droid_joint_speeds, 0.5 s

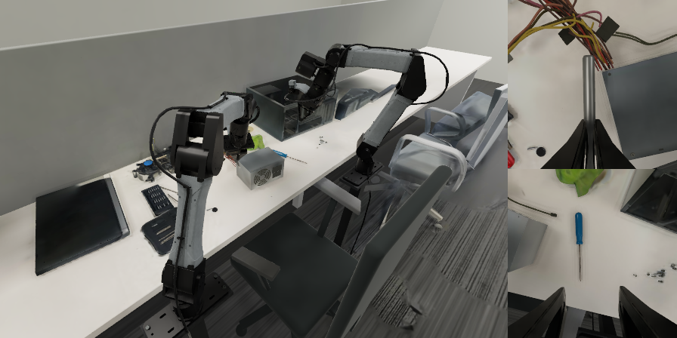R joints 28 74 74 -72 4 12, 240 -283 201, 31 9 -95, 27 -96 -1, 49. L joints -57 121 111 -65 -12 -32, 282 26 123, 30 -9 -95, -40 -92 -4, 9. Camera -318 469 647, 59 -52 -61, -66 -75 0

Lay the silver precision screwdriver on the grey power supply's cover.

[0.00, 0.00, 0.00, 0.00, 0.00, 0.00, 0.49, -0.11, 0.35, 0.50, -0.11, 0.13, 0.38, 1.00]
